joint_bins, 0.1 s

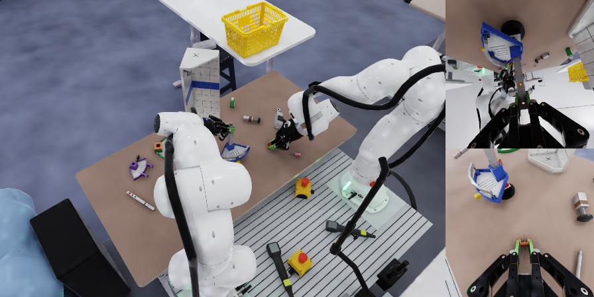R joints 13 -14 29 -161 125 167 -125, 346 -175 19, 43 48 -76, 75 -66 0, 24. L joints -30 -2 5 -130 -73 120 -56, 427 13 189, -13 -85 -50, 99 -16 2, 19. Camera -274 578 1171, 50 -38 -78, -60 -80 0

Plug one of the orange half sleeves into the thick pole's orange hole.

137 119 122 124 108 130 152 0 128 128 128 128 128 128 128 0
